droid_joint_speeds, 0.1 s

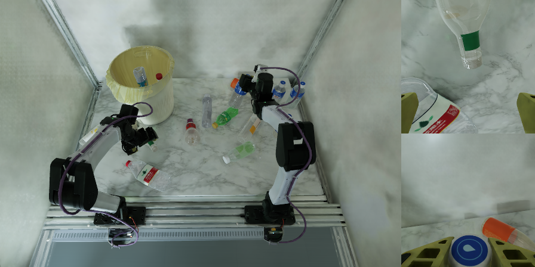R joints 8 107 73 20 -5 19, 563 -240 230, 95 17 -26, 8 -95 -31, 29. L joints -9 82 57 -50 10 -39, 282 220 113, 21 -22 -95, 42 -86 29, 85. Camera -168 -10 963, 51 -2 -86, -1 -100 1

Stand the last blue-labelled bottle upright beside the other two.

[-0.18, 0.17, -0.18, 0.60, 0.02, -0.27, 1.00, 0.51, 0.31, 0.27, -0.52, 0.18, 0.05, 0.08]
